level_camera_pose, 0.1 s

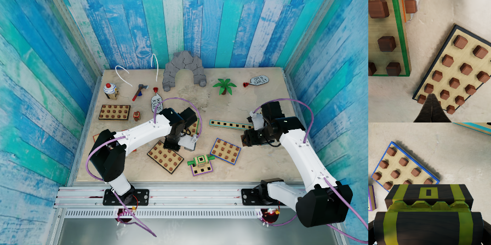R 267 804 366, -24 94 24, 96 19 21, 59. L -69 847 365, -7 100 7, -21 5 -98, 0. Camera 943, -2 87 49, 100 2 0
R567701342476594524596519521059 L483712341493600507479505402000

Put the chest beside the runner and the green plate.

R563699352480594527598517512018 L483712341493599507479505402000
